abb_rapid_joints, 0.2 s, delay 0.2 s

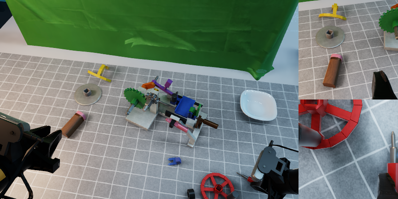R joints -17 99 -51 30 50 -97, 302 -289 17, 15 34 -93, 90 -44 -1, 13. L joints -12 44 -40 3 32 -3, 264 241 235, 83 -16 -54, -20 -98 -3, 24. Camera 93 -7 661, 57 9 -82, 16 -99 0
T_ROB_R: MoveAbsJ [-17.2,98.9,-50.5,30.1,50.2,-96.9], vmax, fine, tool0;
T_ROB_R: g_MoveTo 13.1;
T_ROB_L: MoveAbsJ [-12.3,44.2,-39.5,3.0,31.7,-3.4], vmax, fine, tool0;
T_ROB_L: g_MoveTo 24.0;

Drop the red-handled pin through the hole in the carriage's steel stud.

T_ROB_R: MoveAbsJ [-14.3,98.5,-63.0,32.2,57.6,-65.3], vmax, fine, tool0;
T_ROB_R: g_MoveTo 0.0;
T_ROB_L: g_MoveTo 23.9;
